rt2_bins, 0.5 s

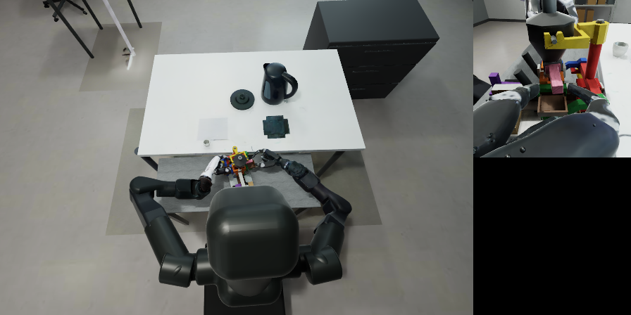R 466 -61 69, -21 94 -25, 98 22 -1, 33, tips -1 98 167, -3 152 182, -10 98 117, -31 99 119, -48 100 120. L 442 62 91, 10 -83 -56, 99 16 -5, 38, tips -7 109 158, -6 171 168, 8 110 110, 33 113 109, 41 114 111. Camera 40 24 1092, 40 1 -92, -2 -100 -2

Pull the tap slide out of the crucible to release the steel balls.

0 128 128 128 128 128 128 153 128 128 128 128 128 128 128 128 128 128 128 128 128 128 128 130 112 115 129 127 130 130 128 128 128 128 128 128 128 128 128 128 128 128 128 128 128
